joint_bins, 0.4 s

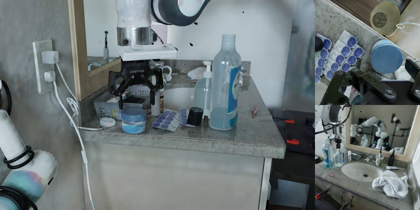R joints 15 37 25 -88 -18 120 92, 573 396 67, -2 -2 -100, 75 67 -2, 87. Camera 248 1118 315, 33 -90 -29, -94 -35 0

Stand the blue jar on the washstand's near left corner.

132 126 123 125 131 131 128 255
